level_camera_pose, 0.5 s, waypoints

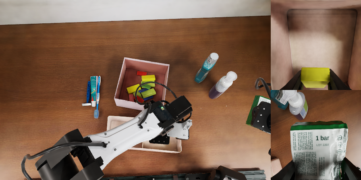R 349 519 134, 18 89 43, 92 0 -39, 49. L 86 725 121, 13 99 0, -8 1 -100, 28. Camera 794, -1 93 37, 100 1 0
R587630283518589543592500461049 L522681280513599500492501400028

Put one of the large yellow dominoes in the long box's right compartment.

R587630283518589543592500461036 L519687279507600498492499400016
